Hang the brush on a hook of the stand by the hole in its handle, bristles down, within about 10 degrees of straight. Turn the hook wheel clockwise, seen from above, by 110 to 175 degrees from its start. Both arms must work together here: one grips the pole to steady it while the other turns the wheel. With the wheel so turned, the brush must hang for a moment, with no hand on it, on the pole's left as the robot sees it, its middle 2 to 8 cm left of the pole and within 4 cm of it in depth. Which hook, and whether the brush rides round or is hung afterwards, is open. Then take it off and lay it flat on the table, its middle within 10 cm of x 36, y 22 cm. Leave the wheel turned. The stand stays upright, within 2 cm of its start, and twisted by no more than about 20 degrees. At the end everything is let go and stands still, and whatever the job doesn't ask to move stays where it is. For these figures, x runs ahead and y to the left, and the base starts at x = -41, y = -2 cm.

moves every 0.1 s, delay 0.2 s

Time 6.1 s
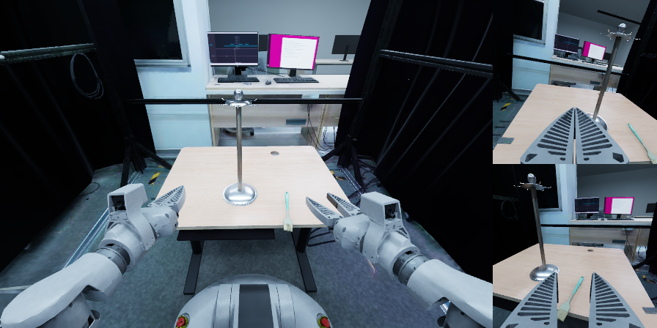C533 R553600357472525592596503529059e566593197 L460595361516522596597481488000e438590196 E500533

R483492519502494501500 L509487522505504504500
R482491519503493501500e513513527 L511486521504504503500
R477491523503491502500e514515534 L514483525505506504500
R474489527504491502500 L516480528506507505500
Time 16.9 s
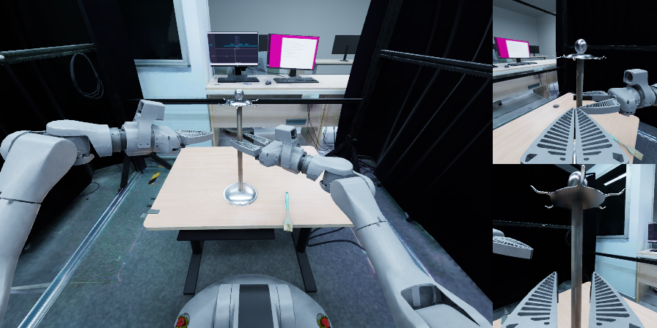C533 R497581411421499562562500579059e570602277 L477573398574527562564498423000e398578269 E500533

R526502480 L514528491492498509540
R526504480 L514523492493498509533
R526505480 L517519494493499508511
R529504480500501499500 L522520495492499508500
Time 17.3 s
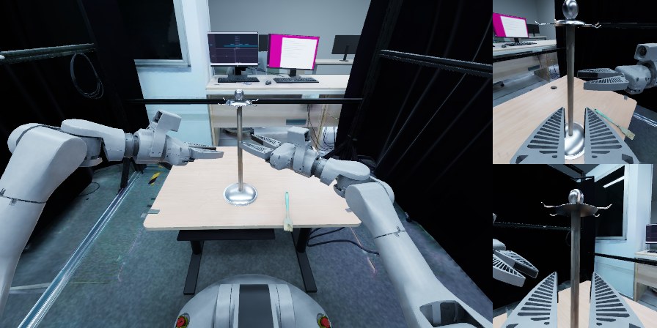C533 R505580405421499562562500579059e574604271 L482585392569542559566497425038e398577271 E500533

R529504481 L524517496493499507500
R529504482499501500500 L526515497494499507500e509490529
R530504483499502500500 L527516498493499507500e498472530
R530504483499502499500 L523516500493499508500
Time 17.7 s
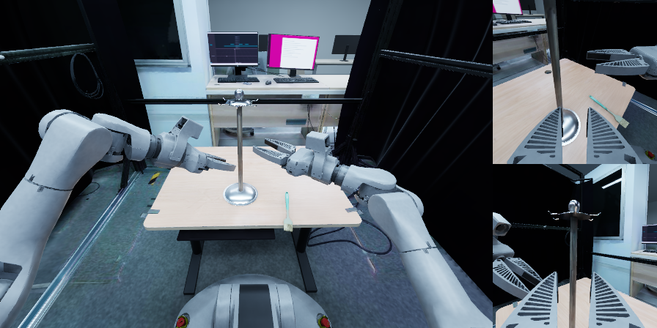C533 R517580398422499563563500578059e580605264 L492595389563556554567495426045e401574281 E500533

R518504489 L506507506497498506500
R518504489499501500500 L507504508498498505500
R527501485500502500500 L520516500494499506500e508475529
R531502483500502499500 L523516502494498507500e514473535
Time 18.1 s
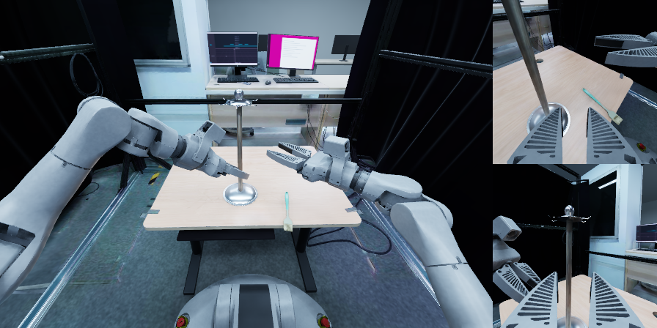C533 R527581393424499565565500576059e584606257 L501602386558566548568494427045e402565291 E500533

R530502483500502500500 L519508510496496507500
R531502483500502500500 L523508509496495506500
R530502483500502500500 L526511505496496505500
R530501483500502499500 L525511506496494505500e525488525
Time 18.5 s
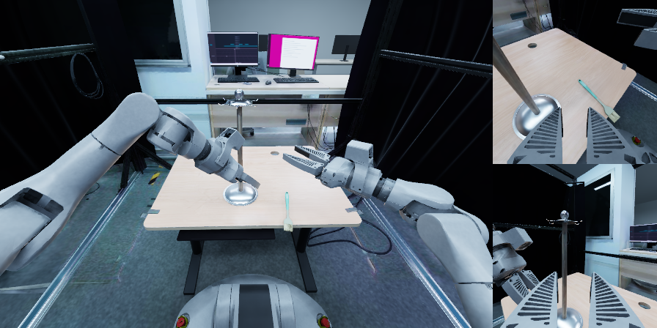C533 R540581387426499567567500574059e588606250 L511611385550576542571492430045e408558303 E500533

R530501482500502499500 L524511507496493504500e523483523
R530501483500502500500 L520505514498491504500
R530501483500502500500 L520505513499490503500
R531501483500502500500 L522506512499489503500
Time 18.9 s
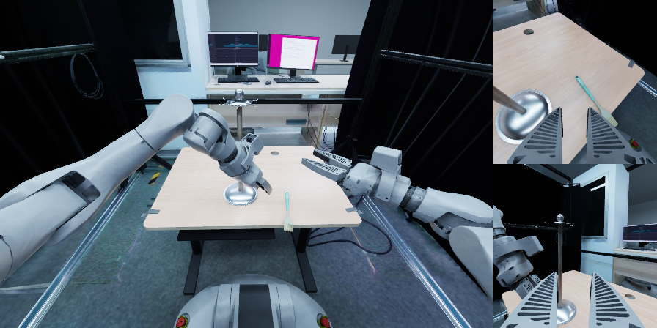C533 R553581380429500570570500571059e591605243 L520617386541582540577492437045e419555313 E500533

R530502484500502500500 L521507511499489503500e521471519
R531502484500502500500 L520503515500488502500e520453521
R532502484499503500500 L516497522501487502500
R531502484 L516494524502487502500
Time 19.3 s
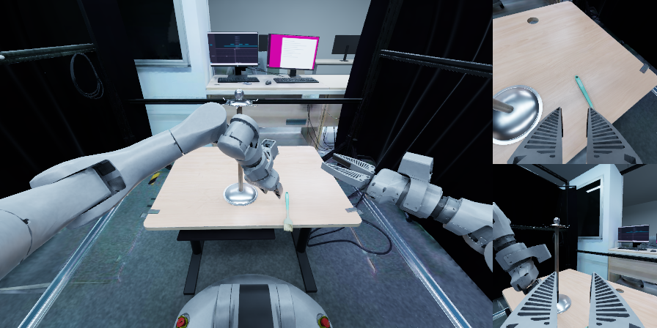C533 R566581374431499572572500569059e593604238 L530624387531586542586494449045e430548320 E500533

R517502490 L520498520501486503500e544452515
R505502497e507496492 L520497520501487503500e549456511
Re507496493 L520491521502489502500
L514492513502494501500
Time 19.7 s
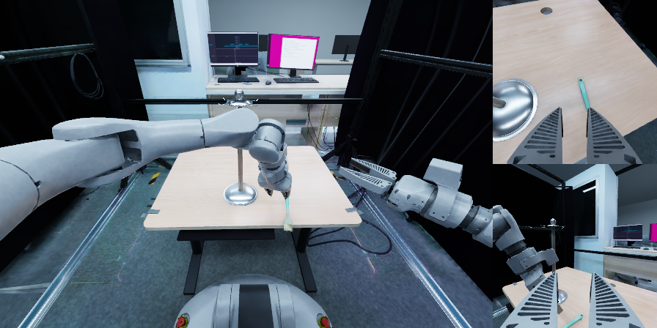C533 R575581369433500574574501567059e595603234 L535629391520588544593496465045e441533326 E500533

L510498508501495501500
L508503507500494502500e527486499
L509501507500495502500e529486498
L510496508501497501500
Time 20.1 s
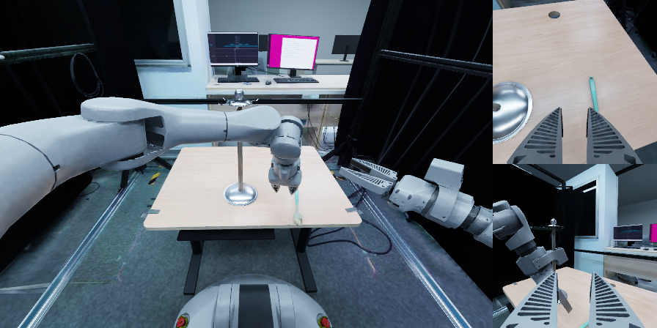C533 R575581369432500574574501568059e597601233 L541629396512588546597498477045e455526327 E500533

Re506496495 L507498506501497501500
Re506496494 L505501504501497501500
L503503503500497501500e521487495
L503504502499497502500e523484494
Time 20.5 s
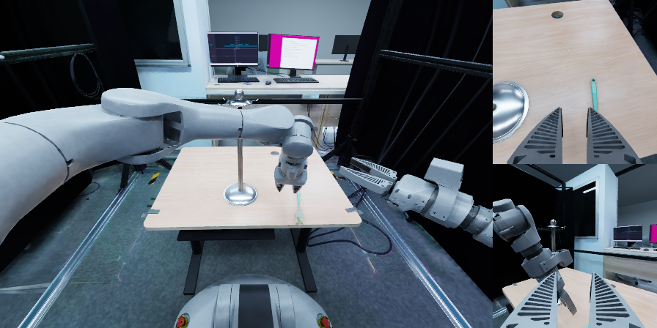C533 R575581369432500574574501568059e598601232 L544629399509588547598499483045e464523326 E500533

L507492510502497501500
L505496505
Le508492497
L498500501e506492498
